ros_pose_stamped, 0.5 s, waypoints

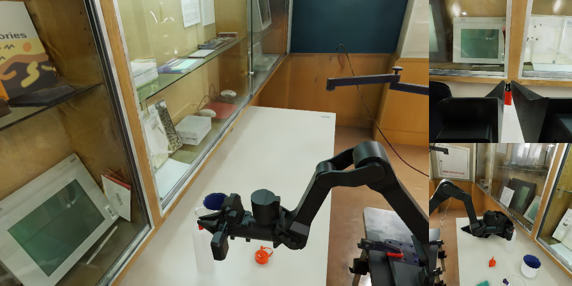R 552 6 190, 99 1 -10, 2 -100 2, 7. Camera 306 507 738, 32 -81 -49, -94 -33 -6
pose: {position: {x: 0.5524, y: 0.0064, z: 0.1898}, orientation: {x: 0.742, y: 0.012, z: 0.670, w: 0.002}}
gripper: {position: 0.0065}

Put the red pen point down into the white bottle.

pose: {position: {x: 0.5523, y: 0.0064, z: 0.1800}, orientation: {x: 0.742, y: 0.013, z: 0.670, w: 0.002}}
gripper: {position: 0.0013}
